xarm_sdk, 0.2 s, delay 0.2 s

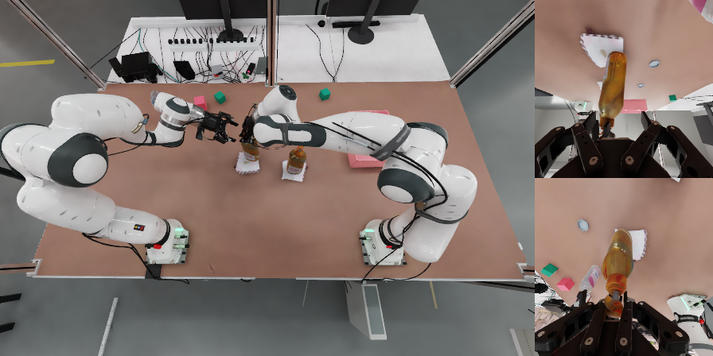R 414 147 244, 2 54 -84, -99 -9 -8, 25. L 455 177 221, -6 -81 -58, 100 -7 -1, 88. Camera -96 14 1051, 36 1 -93, 0 -100 -1
right.set_servo_cartesian([414.3, 147.2, 243.7, -174.4, 32.5, -81.8])
right.set_gripper_position(236)
left.set_servo_cartesian([455.4, 176.9, 221.2, -179.2, 54.8, 87.0])
left.set_gripper_position(847)

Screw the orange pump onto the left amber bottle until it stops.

right.set_servo_cartesian([423.7, 151.5, 239.1, -172.7, 31.4, -81.7])
right.set_gripper_position(0)
left.set_servo_cartesian([455.7, 175.8, 218.1, -178.6, 54.6, 87.3])
left.set_gripper_position(849)
